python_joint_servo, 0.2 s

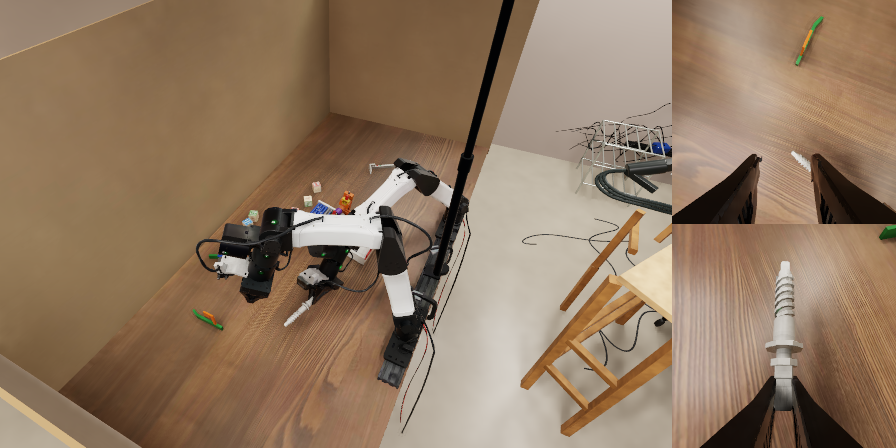R joints 60 136 105 -18 -8 -12, 283 289 64, 19 63 -75, 96 -27 2, 12. L joints 27 104 107 -73 0 3, 363 434 243, 31 14 -94, 41 -91 0, 36. Camera -65 832 1046, 31 -62 -72, -90 -44 0
right.servo_j([1.048, 2.379, 1.827, -0.318, -0.145, -0.213])
right.gripper.move(0.012)
left.servo_j([0.468, 1.814, 1.867, -1.282, 0.004, 0.051])
left.gripper.move(0.036)

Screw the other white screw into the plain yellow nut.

right.servo_j([0.941, 2.259, 1.771, -0.362, -0.242, -0.376])
right.gripper.move(0.000)
left.gripper.move(0.037)
